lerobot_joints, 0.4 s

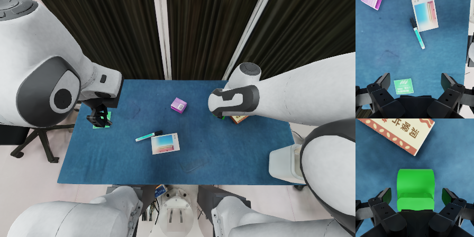R joints 5 18 0 -138 0 155 71, 494 -201 45, 0 0 -100, -94 34 0, 85. L joints 0 -41 -1 -154 1 113 44, 329 255 304, 0 2 -100, -100 -2 0, 85. Camera 149 10 750, 36 3 -93, 9 -100 0
{"right_j1.pos": 5.5, "right_j2.pos": 17.6, "right_j3.pos": 0.2, "right_j4.pos": -137.8, "right_j5.pos": 0.0, "right_j6.pos": 155.2, "right_j7.pos": 70.7, "right_grip.pos": 99, "left_j1.pos": 0.5, "left_j2.pos": -41.4, "left_j3.pos": -0.5, "left_j4.pos": -153.7, "left_j5.pos": 0.9, "left_j6.pos": 112.6, "left_j7.pos": 43.9, "left_grip.pos": 100}

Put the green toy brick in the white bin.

{"right_j1.pos": 5.4, "right_j2.pos": 20.6, "right_j3.pos": 0.1, "right_j4.pos": -137.1, "right_j5.pos": 0.0, "right_j6.pos": 157.5, "right_j7.pos": 71.1, "right_grip.pos": 53, "left_j1.pos": 0.5, "left_j2.pos": -41.4, "left_j3.pos": -0.5, "left_j4.pos": -153.7, "left_j5.pos": 0.9, "left_j6.pos": 112.6, "left_j7.pos": 43.9, "left_grip.pos": 100}
